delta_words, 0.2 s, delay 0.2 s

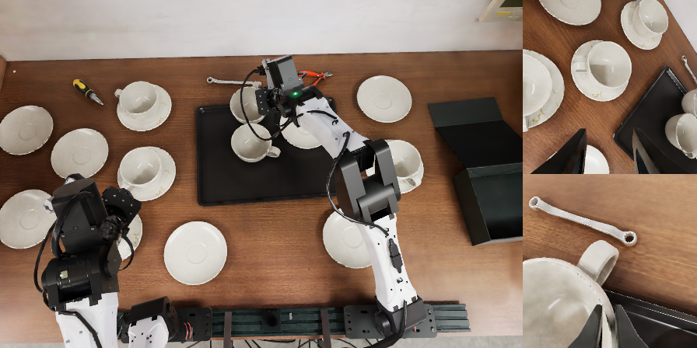R -3 857 544, -36 77 53, 92 20 33, 9. L -288 680 201, -17 75 64, 60 -43 67, 35. Camera 920, -1 94 35, 100 1 0

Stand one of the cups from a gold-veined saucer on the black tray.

R right 2 up 1 near 1 tipaway 0 open 14 L tipaway 0 open 1
